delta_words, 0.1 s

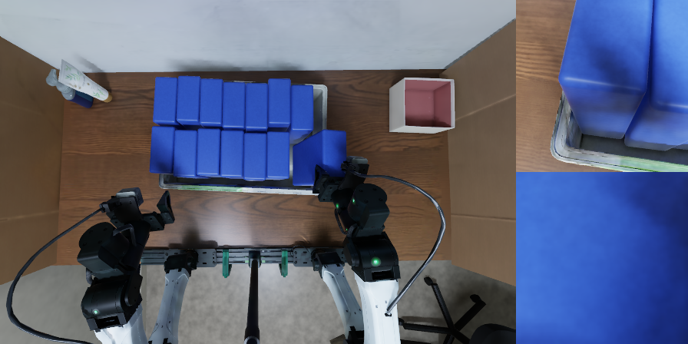R 200 579 39, -11 67 73, 98 19 -2, 68. L -293 568 -37, -8 68 73, 99 1 11, 93. Camera 867, 0 100 6, 100 0 0

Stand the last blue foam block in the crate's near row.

R left 6 down 14 near 3 tipaway 2 tipleft 1 close 12 L tipaway 0 open 1
